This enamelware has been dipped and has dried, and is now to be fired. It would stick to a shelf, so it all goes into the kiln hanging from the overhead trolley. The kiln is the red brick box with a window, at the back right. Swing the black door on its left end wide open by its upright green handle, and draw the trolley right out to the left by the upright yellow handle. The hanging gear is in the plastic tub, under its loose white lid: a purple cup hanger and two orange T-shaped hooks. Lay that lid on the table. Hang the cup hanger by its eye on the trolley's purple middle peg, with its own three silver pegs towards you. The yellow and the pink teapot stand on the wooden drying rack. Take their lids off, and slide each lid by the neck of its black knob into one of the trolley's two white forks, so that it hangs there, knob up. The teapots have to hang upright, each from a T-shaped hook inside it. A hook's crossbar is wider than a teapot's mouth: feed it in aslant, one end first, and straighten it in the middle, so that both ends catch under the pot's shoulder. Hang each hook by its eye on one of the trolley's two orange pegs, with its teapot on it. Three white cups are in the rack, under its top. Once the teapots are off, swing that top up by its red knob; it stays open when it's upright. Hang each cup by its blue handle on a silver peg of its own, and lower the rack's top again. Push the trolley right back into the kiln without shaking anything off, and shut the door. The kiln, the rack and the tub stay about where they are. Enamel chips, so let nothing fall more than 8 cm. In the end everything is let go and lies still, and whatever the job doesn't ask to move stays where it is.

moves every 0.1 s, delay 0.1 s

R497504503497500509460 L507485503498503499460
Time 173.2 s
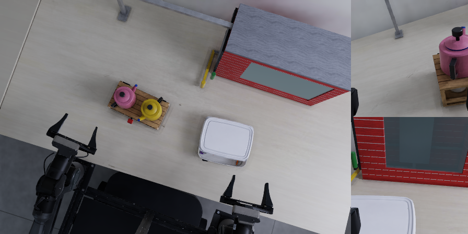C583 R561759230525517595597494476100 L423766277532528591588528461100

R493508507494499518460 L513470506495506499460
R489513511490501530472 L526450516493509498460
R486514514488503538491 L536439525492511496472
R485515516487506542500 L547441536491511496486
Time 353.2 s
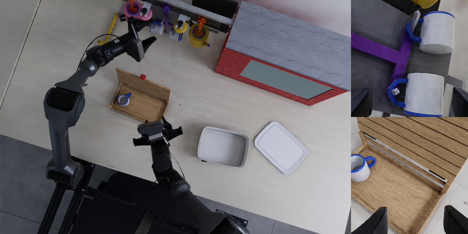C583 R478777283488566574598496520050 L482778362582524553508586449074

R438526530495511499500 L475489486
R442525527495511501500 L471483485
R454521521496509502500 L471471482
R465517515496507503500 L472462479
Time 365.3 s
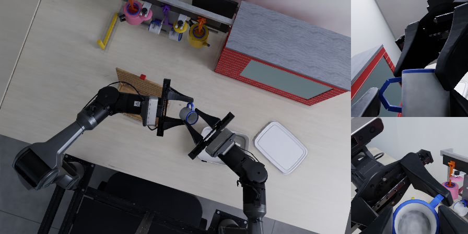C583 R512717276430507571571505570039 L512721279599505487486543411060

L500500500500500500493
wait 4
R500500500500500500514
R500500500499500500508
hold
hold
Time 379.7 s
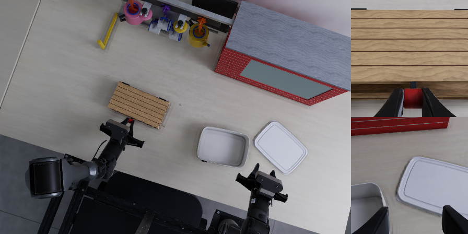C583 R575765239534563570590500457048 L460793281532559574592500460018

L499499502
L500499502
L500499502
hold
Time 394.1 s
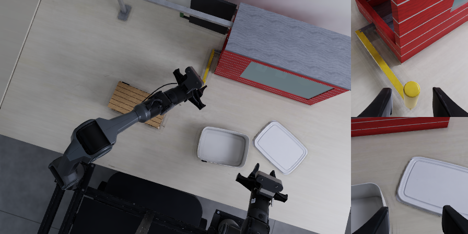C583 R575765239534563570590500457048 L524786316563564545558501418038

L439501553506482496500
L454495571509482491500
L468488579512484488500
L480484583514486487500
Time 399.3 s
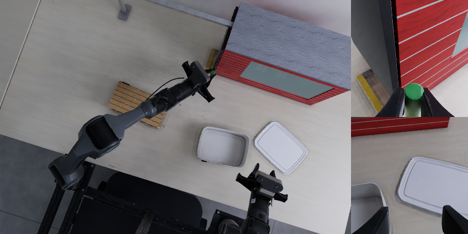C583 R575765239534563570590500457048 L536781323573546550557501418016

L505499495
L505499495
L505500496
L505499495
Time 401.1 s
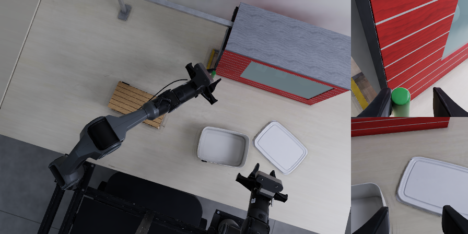C583 R575765239534563570590500457048 L538781321574546549555500417038

L498501502
hold
L490496494
L480490488
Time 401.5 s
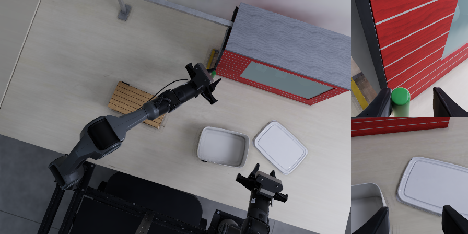C583 R575765239534563570590500457048 L537781320573547549555500417038

L468482484500499500500
L463472483500498499500
L452462481501498498500
L443456479501497498500
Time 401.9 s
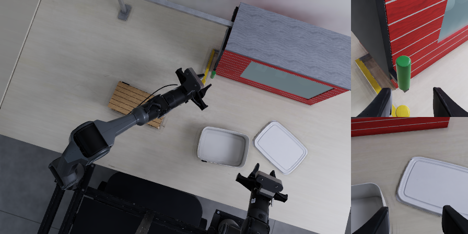C583 R575765239534563570590500457048 L527777314572550548556500417038

L439455478501496498500
L439456477502496498500
L451467481501497498500
L462476486501497499500
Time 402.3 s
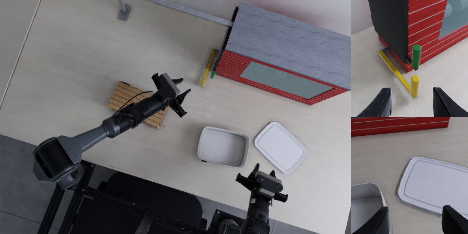C583 R575765239534563570590500457048 L506761306571547552559500419038

L478488493
L489495496
L495499499
L497500500
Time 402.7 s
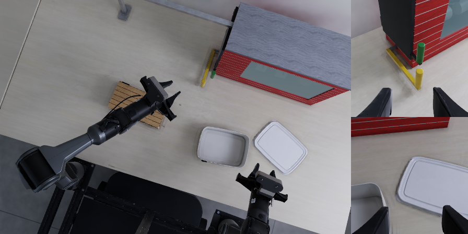C583 R575765239534563570590500457048 L501758304571547553560500420038

L497499500
L497499500
L498499500
hold
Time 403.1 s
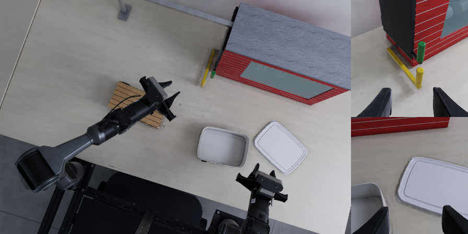C583 R575765239534563570590500457048 L501758304570547553560500420038

hold
hold
hold
hold
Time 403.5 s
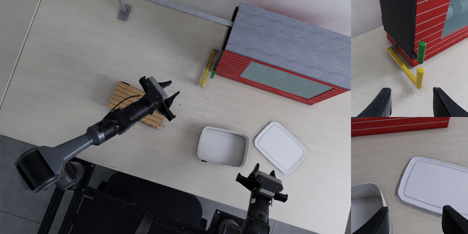C583 R575765239534563570590500457048 L500758304570547553560500420038

hold
hold
hold
hold
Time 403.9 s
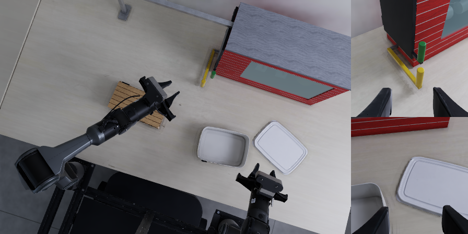C583 R575765239534563570590500457048 L500758304570547553560500420038

hold
hold
hold
hold
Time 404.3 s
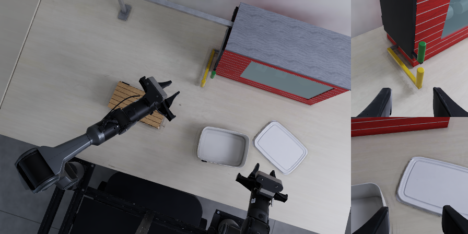C583 R575765239534563570590500457048 L500758304570547553560500420038

done
